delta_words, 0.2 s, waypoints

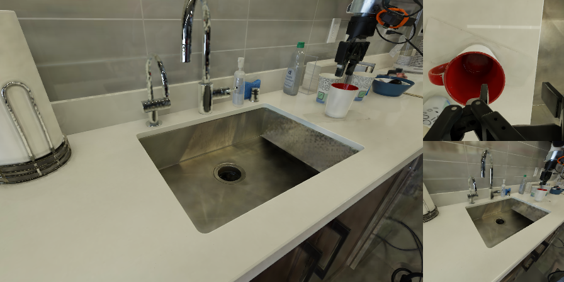R 442 164 721, -3 100 0, -83 -3 -56, 60. Camera 329, 1 52 86, 100 -2 0

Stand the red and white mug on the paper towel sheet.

R right 17 up 41 near 15 tipaway 1 cw 1 tipright 2 open 24
